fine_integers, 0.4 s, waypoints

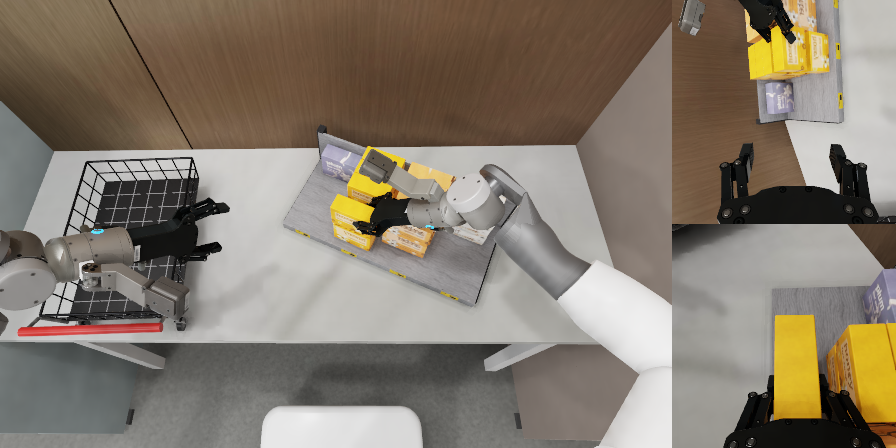R 528 -53 149, 31 64 -71, 90 -43 0, 34. L 432 185 292, 48 -68 -56, -49 32 -81, 71. Camera 139 -25 879, 45 3 -89, 0 -100 -3
52770,-5302,14893,-21785,-13759,-9089,3382,43193,18477,29192,-10565,23986,-13722,7140

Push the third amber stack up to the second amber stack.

53256,-5504,13189,-21884,-13661,-9099,0,43178,18468,29188,-10595,23996,-13700,7240
